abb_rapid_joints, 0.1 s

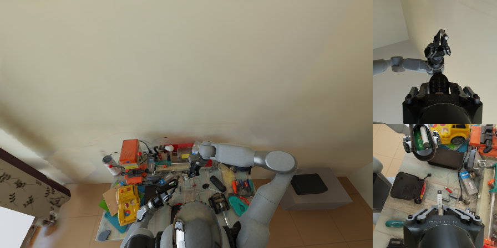R joints 66 61 -100 108 73 -25 -48, 364 -8 277, -10 38 -92, 97 25 -1, 9. L joints 95 -59 -22 -110 121 40 -60, 306 88 335, 34 -67 66, 89 45 0, 45. Camera -59 24 1286, 66 -4 -75, -7 -100 -1
T_ROB_R: MoveAbsJ [65.6,61.1,-99.9,108.2,73.3,-25.4,-48.3], vmax, fine, tool0;
T_ROB_R: g_MoveTo 9.3;
T_ROB_L: MoveAbsJ [95.2,-59.2,-22.0,-109.6,120.5,40.0,-59.7], vmax, fine, tool0;
T_ROB_L: g_MoveTo 45.2;

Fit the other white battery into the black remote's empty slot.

T_ROB_R: MoveAbsJ [71.8,63.0,-96.7,104.6,70.9,-21.9,-60.7], vmax, fine, tool0;
T_ROB_R: g_MoveTo 0.0;
T_ROB_L: g_MoveTo 0.0;
